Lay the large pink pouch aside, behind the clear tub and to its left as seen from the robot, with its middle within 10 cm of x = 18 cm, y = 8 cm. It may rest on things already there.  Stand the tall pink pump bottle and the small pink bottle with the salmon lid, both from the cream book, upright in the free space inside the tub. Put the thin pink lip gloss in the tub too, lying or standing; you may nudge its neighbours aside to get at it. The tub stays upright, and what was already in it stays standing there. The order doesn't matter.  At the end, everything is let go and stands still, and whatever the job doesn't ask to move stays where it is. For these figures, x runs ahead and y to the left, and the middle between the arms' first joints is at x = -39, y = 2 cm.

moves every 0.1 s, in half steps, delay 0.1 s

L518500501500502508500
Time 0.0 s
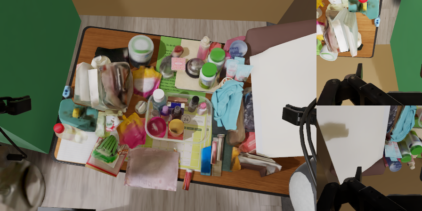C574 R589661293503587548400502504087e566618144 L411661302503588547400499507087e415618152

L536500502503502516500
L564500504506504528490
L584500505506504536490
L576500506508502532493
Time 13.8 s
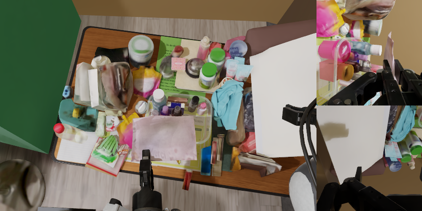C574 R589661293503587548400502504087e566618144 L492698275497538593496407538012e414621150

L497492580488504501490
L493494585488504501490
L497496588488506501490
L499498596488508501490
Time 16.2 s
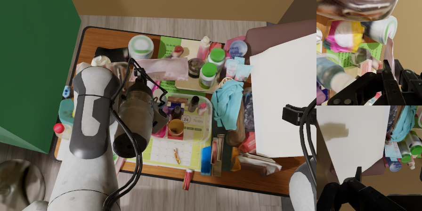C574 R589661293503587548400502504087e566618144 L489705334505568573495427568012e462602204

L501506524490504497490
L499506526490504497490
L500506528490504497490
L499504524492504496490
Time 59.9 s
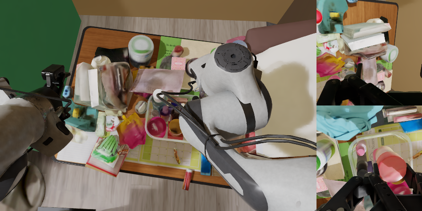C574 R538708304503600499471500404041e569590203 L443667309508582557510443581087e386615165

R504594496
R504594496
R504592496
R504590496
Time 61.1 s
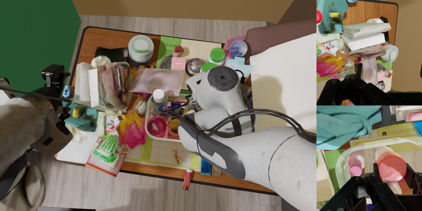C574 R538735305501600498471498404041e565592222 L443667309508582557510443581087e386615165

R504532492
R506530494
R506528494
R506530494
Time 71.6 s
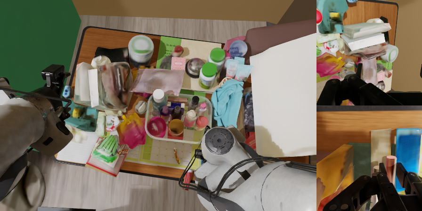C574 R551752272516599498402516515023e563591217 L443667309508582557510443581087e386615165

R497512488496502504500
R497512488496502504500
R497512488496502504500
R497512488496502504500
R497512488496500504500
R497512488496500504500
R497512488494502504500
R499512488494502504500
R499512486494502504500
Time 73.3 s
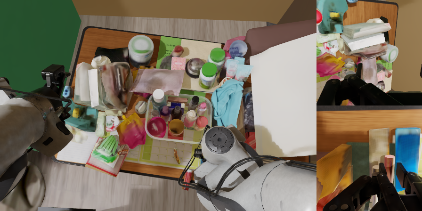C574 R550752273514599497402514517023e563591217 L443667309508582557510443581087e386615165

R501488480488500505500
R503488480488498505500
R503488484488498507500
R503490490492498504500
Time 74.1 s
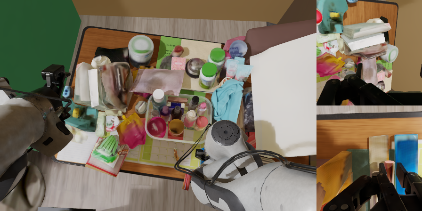C574 R550752270510599490402512517023e563591216 L443667309508582557510443581087e386615165

R502492496
R502492498
R502496498
hold
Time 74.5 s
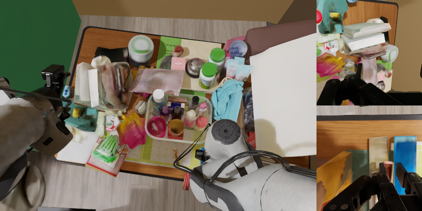C574 R550751270510599489402511515023e563591215 L443667309508582557510443581087e386615165

hold
R504502498
R504502496
R502502496
hold
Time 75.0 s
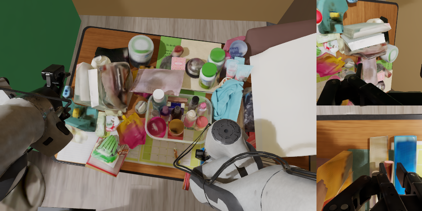C574 R550751270510599489402512515023e563591214 L443667309508582557510443581087e386615165

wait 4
R500504502
R500508502
R500512502
R500516502
R500520504
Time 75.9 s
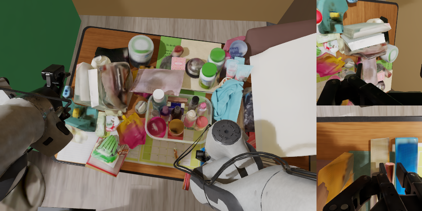C574 R550751269510599489402512515023e563591214 L443667309508582557510443581087e386615165

R500522504
R498520504
R498518504
R496514506
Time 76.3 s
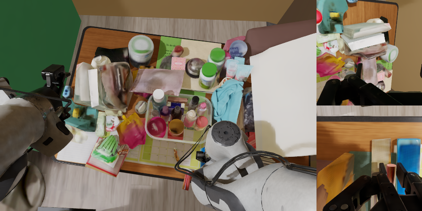C574 R551752269511599489402512514023e563591216 L443667309508582557510443581087e386615165

R496512506
R496510508
R496510508
R496510506
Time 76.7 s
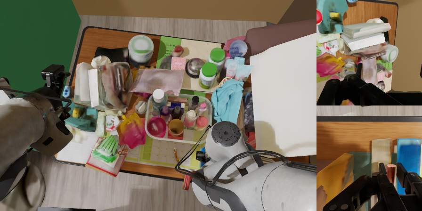C574 R551753269511599489402512514023e563591217 L443667309508582557510443581087e386615165

R494508504
R494504502
R494500504
R496498504
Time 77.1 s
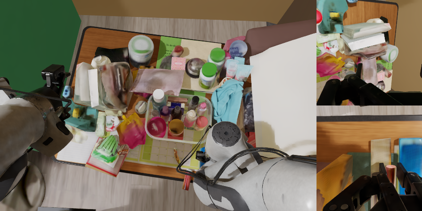C574 R551754269510599489402511516023e564591219 L443667309508582557510443581087e386615165

hold
hold
hold
hold
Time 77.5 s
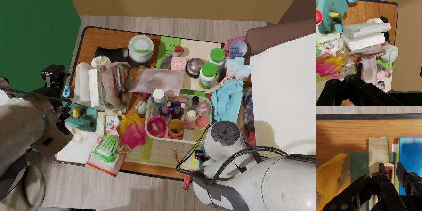C574 R550754270510599490402511515023e564592220 L443667309508582557510443581087e386615165

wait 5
R502498498500500500478
R502498498500500500478
R502498498500500500480
R502498498500500500485
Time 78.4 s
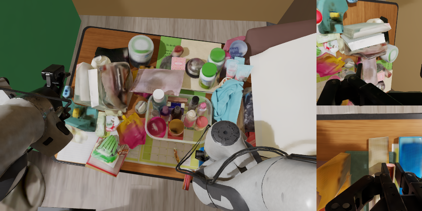C574 R550754270510599490402511515016e564592220 L443667309508582557510443581087e386615165

R502498498500500500485
R502498498500500500485
hold
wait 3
R498486498
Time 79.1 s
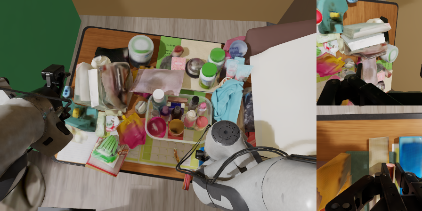C574 R550754270510599490402511516016e564591219 L443667309508582557510443581087e386615165

R494472498
R482462499500504498490
R472458500502510498490
R462452500502520500490
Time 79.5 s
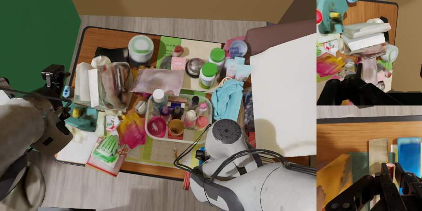C574 R549751269509599488402511518016e563591214 L443667309508582557510443581087e386615165

R454448503502528500490
R460436506498538506490
R466424508497544510490
R477414511493548514490
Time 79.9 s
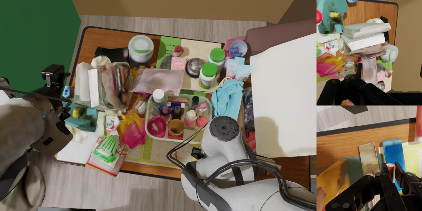C574 R544744268506599486406510531016e562591203 L443667309508582557510443581087e386615165

R483408513493550516490
R483408517493552518490
R479412521493552518490
R477428525489550523490
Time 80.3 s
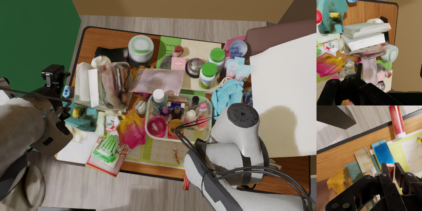C574 R542731270493598482415504553016e563591191 L443667309508582557510443581087e386615165

R476442529485546525490
R476458535484544529490
R474468542480544531490
R475476548478544531490
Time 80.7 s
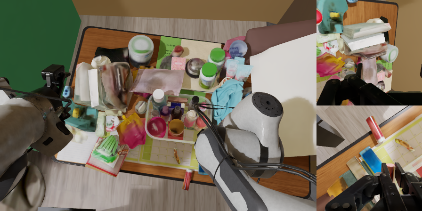C574 R538722272476595481428495569016e565592187 L443667309508582557510443581087e386615165

R477482553478544531490
R477486557476542531490
R479488559476542531490
R479488561474542532490
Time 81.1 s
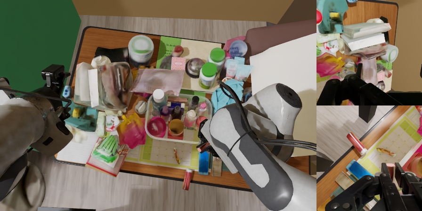C574 R533718277456587481444490582016e567591192 L443667309508582557510443581087e386615165

R483492559476540529490
R491498549479530523490
R494504542479528519490
R496508538481526517490
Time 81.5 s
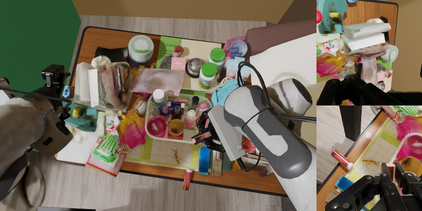C574 R529715283440578483460489591016e569590199 L443667309508582557510443581087e386615165

R498510538483526517490
R504512532485520513490
R506516530485520511490
R506520528485520511490
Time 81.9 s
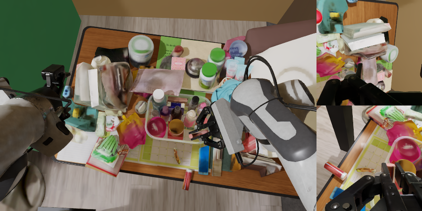C574 R527714286432572486471491595016e569590204 L443667309508582557510443581087e386615165

R508522528487520511490
R509522526486518509490
R511524523488518509490
R513522519490512505490
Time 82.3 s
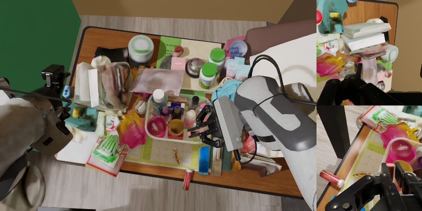C574 R525715288427567489479493598016e570590207 L443667309508582557510443581087e386615165

R515520517492508502490
R515518513492506500490
R515516513494506500490
R515516513494506500490
